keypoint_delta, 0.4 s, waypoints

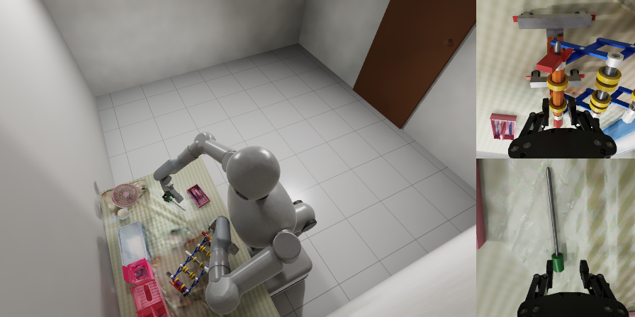R -457 1547 865, -4 100 -2, -65 -4 -76, 36. L -131 1437 536, -16 98 12, -62 0 -79, 25. Camera 1615, 0 79 61, 100 0 0

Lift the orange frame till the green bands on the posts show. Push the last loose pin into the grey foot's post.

R491506511497498511501501507 L500500500497500498503500506
